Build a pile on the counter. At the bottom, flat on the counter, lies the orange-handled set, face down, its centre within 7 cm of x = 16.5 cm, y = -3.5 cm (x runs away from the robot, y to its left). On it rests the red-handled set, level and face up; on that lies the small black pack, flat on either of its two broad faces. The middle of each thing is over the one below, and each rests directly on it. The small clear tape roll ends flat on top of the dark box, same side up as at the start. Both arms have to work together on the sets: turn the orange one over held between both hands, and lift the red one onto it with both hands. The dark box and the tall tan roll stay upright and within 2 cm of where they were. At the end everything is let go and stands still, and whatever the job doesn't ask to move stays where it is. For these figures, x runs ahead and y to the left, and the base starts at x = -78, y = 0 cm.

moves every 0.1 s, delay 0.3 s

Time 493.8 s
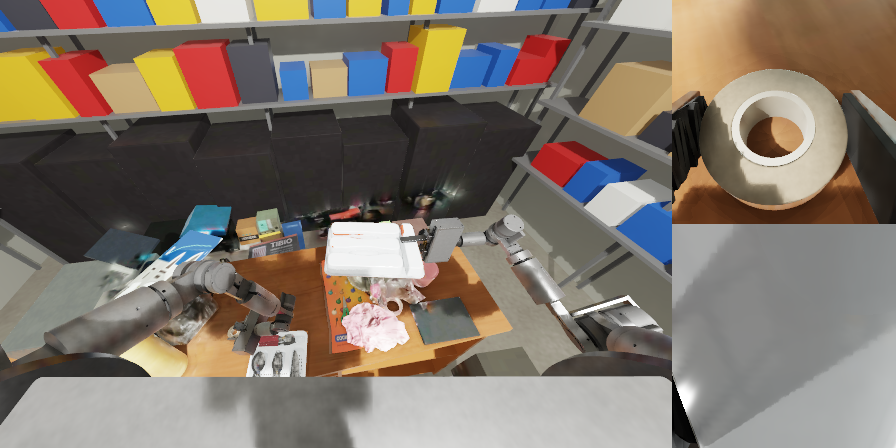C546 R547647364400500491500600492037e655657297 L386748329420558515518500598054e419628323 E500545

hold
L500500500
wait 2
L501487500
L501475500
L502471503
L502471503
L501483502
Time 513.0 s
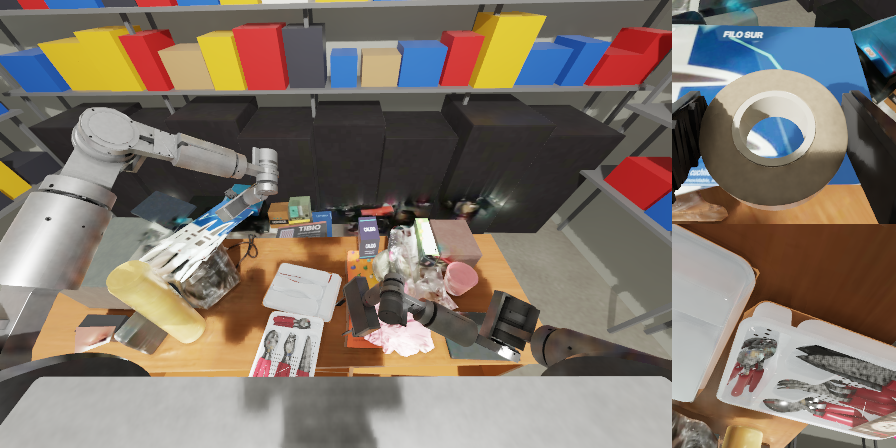C547 R501713329453588502517511402097e607669296 L397649409430558541551500586054e397551350 E500545

R506495492496513500500e501504492
R504496493497512500500e501504492
R504497494497510500500e500503494
R504496495498508500500e500502495
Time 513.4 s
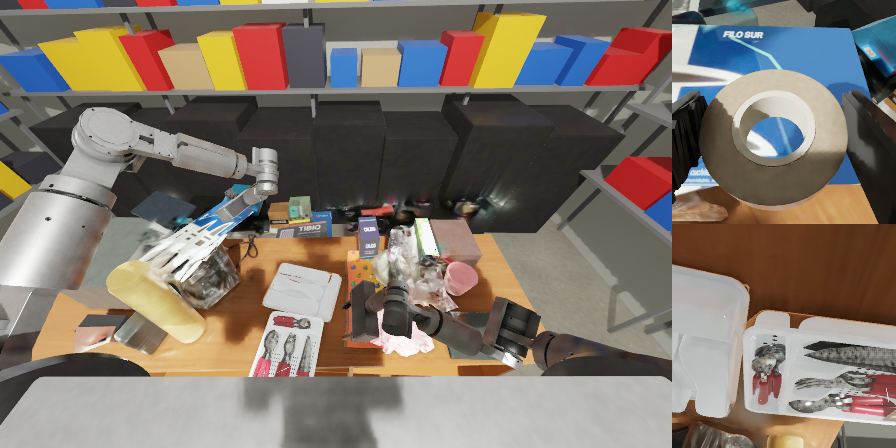C547 R504711325456590507494505400097e607670292 L397649409430558541551500586054e397551350 E500545

R503497496499506500500e500502496
R502499497499504500500e500501497
R501500498499503500500e500501498
Re499501500
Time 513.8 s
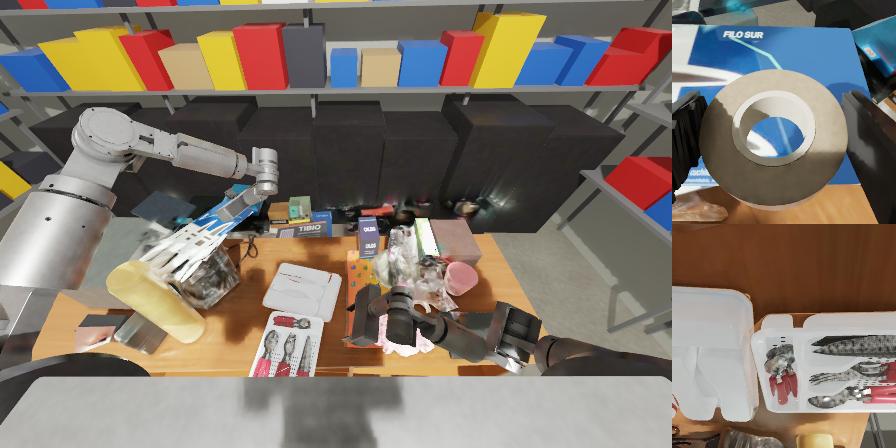C547 R506709323457590510480501402097e607671290 L397649409430558541551500586054e397551350 E500545

hold
hold
hold
hold
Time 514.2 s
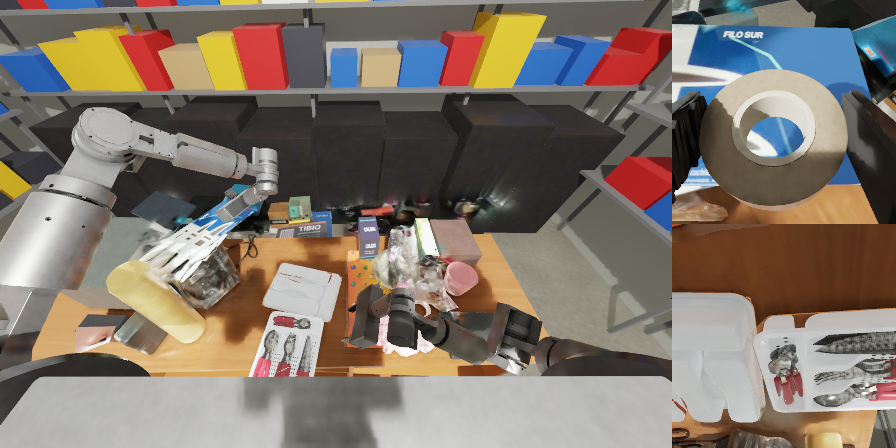C547 R507709323457590510476500403097e608672289 L397649409430558541551500586054e398551351 E500545

B501499495
B501499489
B501499485
B501499481
B501499479
B501499478
B501499478
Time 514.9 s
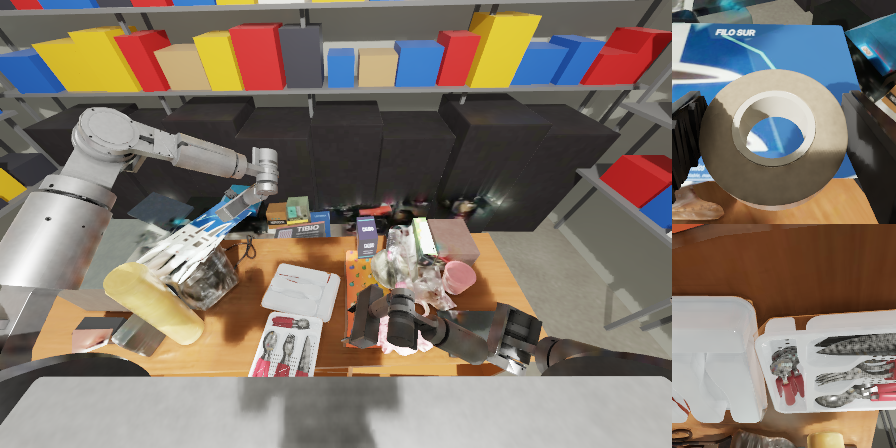C547 R507709323458590511476500403097e608672288 L398649410430558542552500586054e398551351 E500545

B501499478
B501499477
B501499477
B501499477
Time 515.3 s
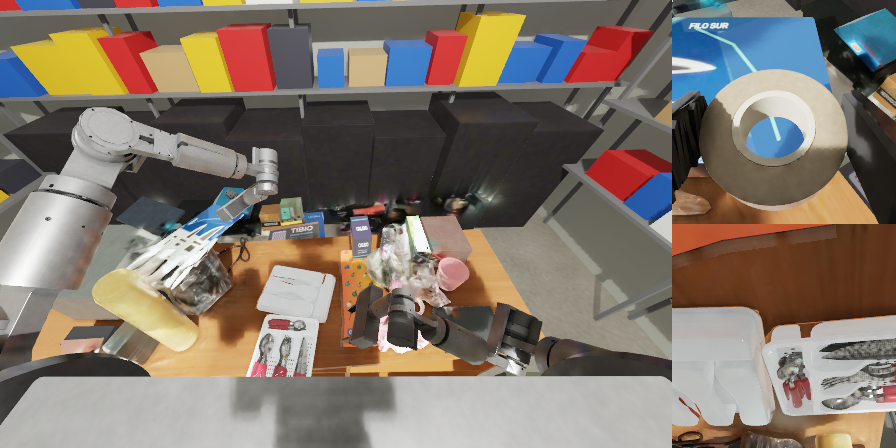C547 R507709323458590511476500403097e608672289 L398649410430558542551500586054e398551351 E500545

B501499483
B501499488
B501499493
hold
